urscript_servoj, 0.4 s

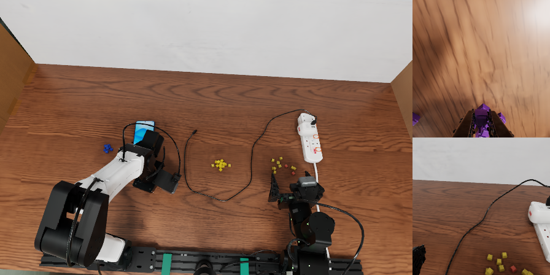R joints -5 1 0 -6 -10 -3, 242 -239 170, 99 9 -12, 10 -99 5, 95. L joints -14 90 47 -44 1 94, 243 192 37, 4 -1 -100, -95 30 -4, 8. Camera -13 16 884, 46 0 -89, 5 -100 2
servoj([-0.0839, 0.0169, 0.0086, -0.1064, -0.1782, -0.0566]) # right
rq_move(0) # right
servoj([-0.2420, 1.5657, 0.8128, -0.7688, 0.0127, 1.6362]) # left
rq_move(234) # left

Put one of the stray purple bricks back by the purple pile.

servoj([-0.2425, 1.5618, 0.8029, -0.7660, 0.0093, 1.6494]) # left
rq_move(251) # left
